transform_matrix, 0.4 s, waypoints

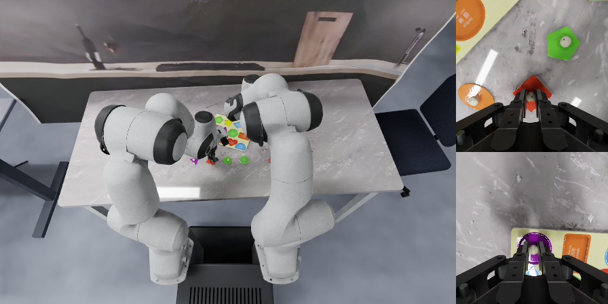R 583 -131 27, 0 -1 -100, -96 29 0, 12. L 392 64 25, 0 0 -100, -87 -49 0, 12. Camera -198 -43 1121, 49 2 -87, -1 -100 -2
right matrix: -0.286 -0.958 0.000 0.583 -0.958 0.286 -0.008 -0.131 0.007 -0.003 -1.000 0.027; gripper: 0.012
left matrix: 0.489 -0.872 -0.005 0.392 -0.872 -0.489 0.001 0.064 -0.003 0.004 -1.000 0.025; gripper: 0.012

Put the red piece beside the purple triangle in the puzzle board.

right matrix: -0.286 -0.958 -0.004 0.582 -0.958 0.286 -0.006 -0.131 0.007 0.002 -1.000 0.026; gripper: 0.003
left matrix: 0.489 -0.872 -0.005 0.392 -0.872 -0.489 0.001 0.063 -0.003 0.004 -1.000 0.025; gripper: 0.000
